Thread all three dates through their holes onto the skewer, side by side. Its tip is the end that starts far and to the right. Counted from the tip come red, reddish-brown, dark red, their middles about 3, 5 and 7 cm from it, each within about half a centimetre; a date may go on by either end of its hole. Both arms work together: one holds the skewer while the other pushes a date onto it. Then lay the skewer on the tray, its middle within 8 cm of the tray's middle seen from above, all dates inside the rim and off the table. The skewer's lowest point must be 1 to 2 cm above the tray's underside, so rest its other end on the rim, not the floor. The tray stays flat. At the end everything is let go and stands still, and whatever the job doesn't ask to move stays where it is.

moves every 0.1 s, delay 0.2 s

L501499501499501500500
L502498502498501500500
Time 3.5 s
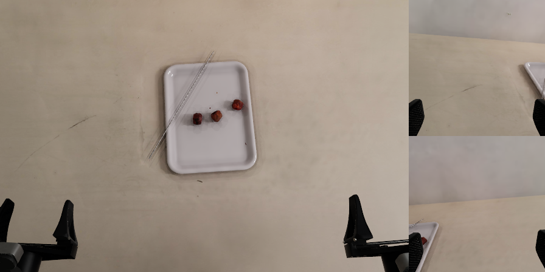C573 R570667277491511599599510508100 L428678275506526596599489496100

L506494506495503501494
L509489510494505501494
L515482518493507501487
L519479524492509501490
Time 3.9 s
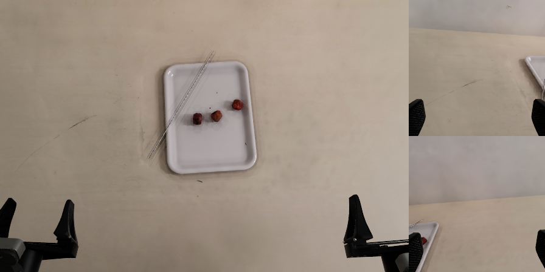C573 R570667277491511599599510508100 L429679276508533594599491495095

L524478533492510502486
L527480540493511502491
L532484547494511502487
L535487552495511502490
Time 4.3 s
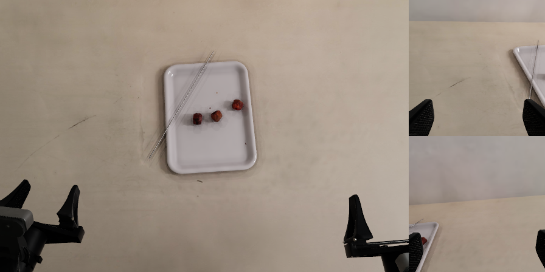C573 R570667277491511599599510508100 L435674285516545588599492485078

L539493556496510502486
L542498559496510502490
L545506560497510502487
L548511561498510503491
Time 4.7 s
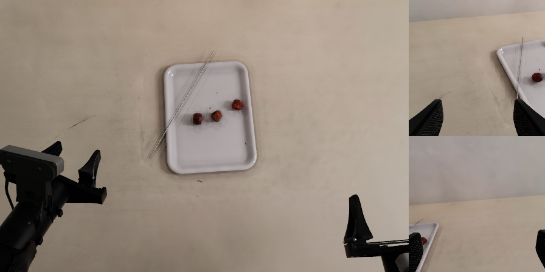C573 R570667277491511599599510508100 L448673302525553581596494474060

L550521559499509503487
L551525557500509502490
L552532553501508502486
L552537550501508502490
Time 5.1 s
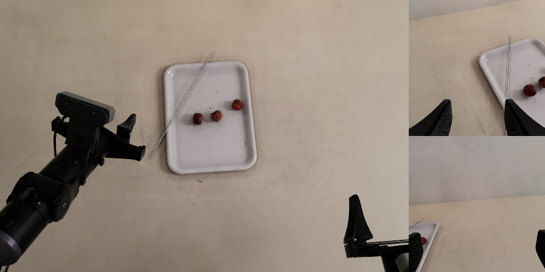C573 R570667277491511599599510508100 L463683320531560574593497464043

L549540544501507502487
L546542539501507501491
L539539532502506501492
L534536527502504500495
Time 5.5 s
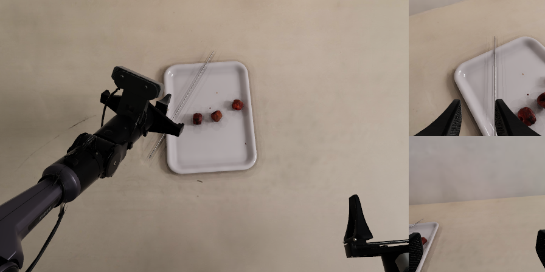C573 R570667277491511599599510508100 L479698334535563570590499456026

L525526520502503499500
L518518516502502499500
L511508512503501499500
L509502509503500498500
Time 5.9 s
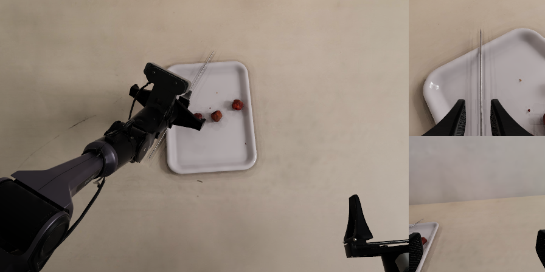C573 R570667277491511599599510508100 L487711341536564568588500453022

L507498506503500498500
L505496505
L504495504
L504495504
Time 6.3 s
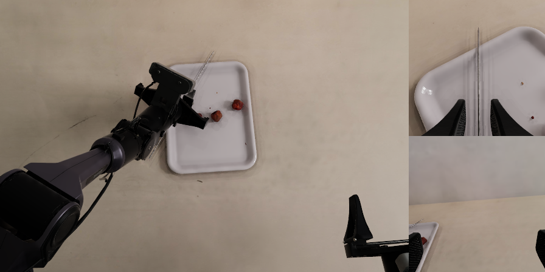C573 R570667277491511599599510508100 L488713342537563568588500452022

L504495504
L504495504
L504495504
L504495503
L503496502
L503497502
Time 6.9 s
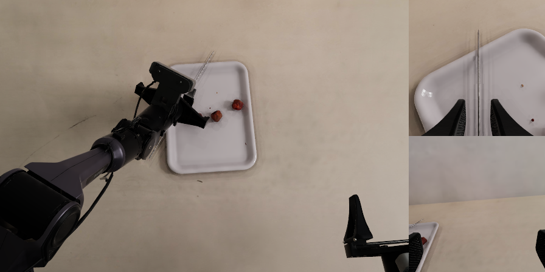C573 R570667277491511599599510508100 L489712342537562569588500452022

L503497502
L503497502
L502497502
L502497502
L502498502
L502497502
L502497502
L502497502
L502497502
L502499502
L501503502500500500500
L502506505
L504508508
L505510510
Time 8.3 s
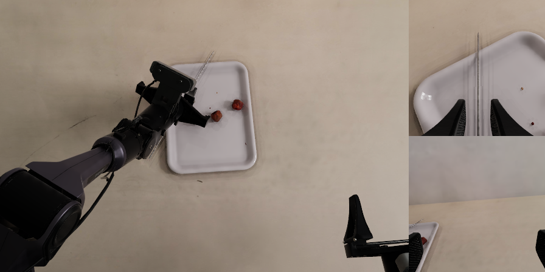C573 R570667277491511599599510508100 L489713343537562569588500452022

L505511510501500499500
L504511508
L503509508
L502505506500499500478
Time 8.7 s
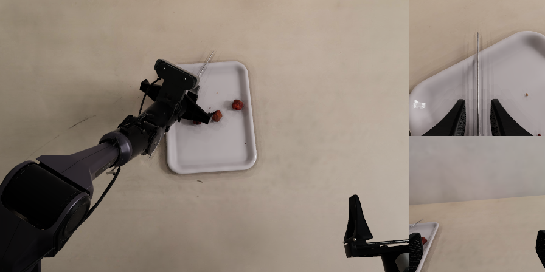C573 R570667277491511599599510508100 L491717346538561569588500453022

L501502505500499500478
L500501503500500500491
hold
hold
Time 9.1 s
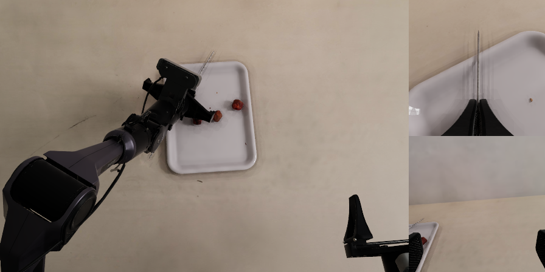C573 R570667277491511599599510508100 L492718348537561570588500453002

hold
hold
R498500501498499499500 L499498500
R497499502496498498500 L500495500
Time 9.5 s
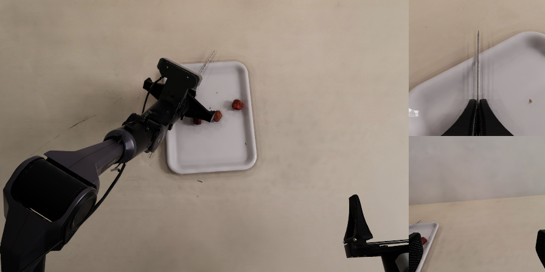C573 R570667277491511599599510508100 L492718348538561570588500452002

R492498506492495495500 L499488498501502502499
R488495509489493492500 L497482497502504504499
R481493516484490488490 L491474492507510510499
R476493520481487485490 L486471486511516515499
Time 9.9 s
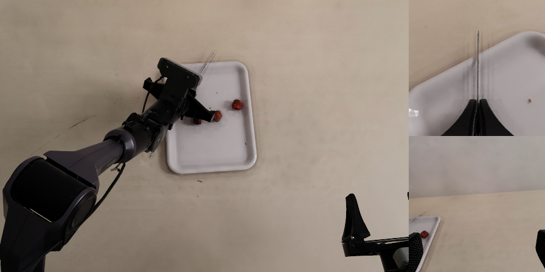C573 R568668278487520597599508512100 L492716348538561570587501452002

R470495526479483482488 L477473476517524522499
R467498530479481481492 L472474470522530526499
R462502534480479481490 L472475461527537526499
R457505536481477483493 L473476454529542525499
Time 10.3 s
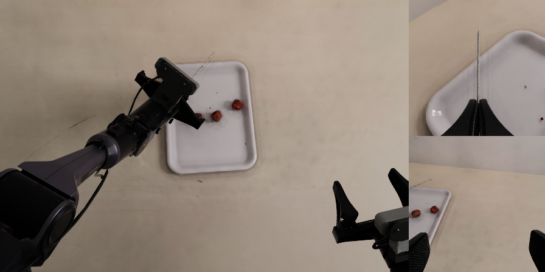C573 R559666286478546586596495527085 L486708342543558569572525435002

R452509539483475484490 L477480443529544519499
R450512540484474485493 L479483435527545515499
R446518541485472486491 L483486430523543509499
R443523541486471488494 L485488426520542505499
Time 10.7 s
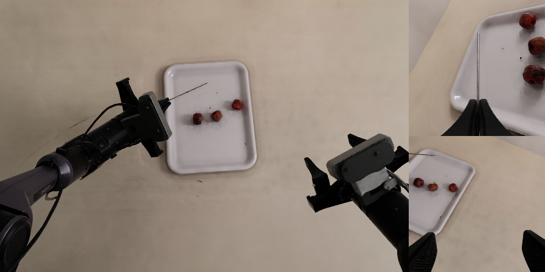C573 R545670299468568566584488553073 L476701326562550561527560424002

R440528539488469490490 L488491432515536502499
R438533537489469492493 L490493438511531500499
R438539533490469494490 L493494454507522499499
R437543529491469496493 L496495466504516498499
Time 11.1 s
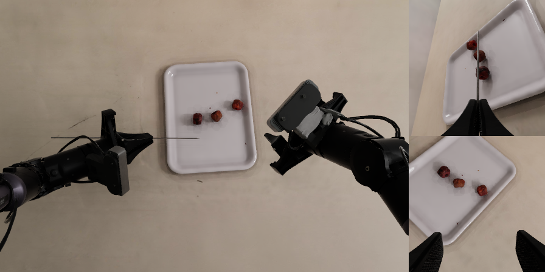C573 R527680314460582541560490579061 L470698306582543539494574433002

R440545523493470499490 L498496481502508499499
R443546518495471500493 L500497489501504499499
R451544512496475502493 L501499493
R459540508497479502500 L501498495
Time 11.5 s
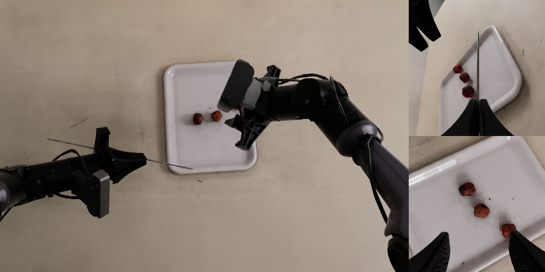C573 R508697324453586518532497595049 L469697298587541529486576437002

R470531503498486502500 L501499496
R478522501499491502500 L500499496
R486512500500495502500 L501499496
R491505500500497502500 L501499496
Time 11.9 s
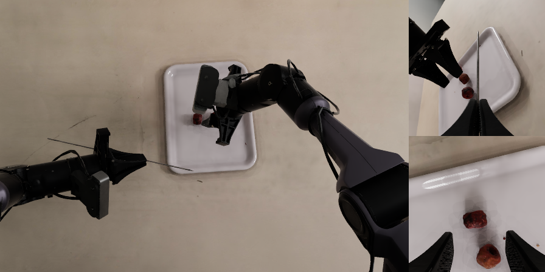C573 R498710326450586507515500599046 L469697298587541529485576437002

R494500501 L501499496
R495497501 L501499496
R496497500 L501499496
R497497500 L501499496
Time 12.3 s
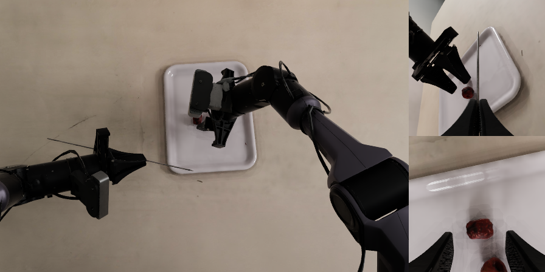C573 R496712326449586506513501599046 L469697298587540529485576437002

R497497500 L500499498
R497497500
R497497500
R497497500
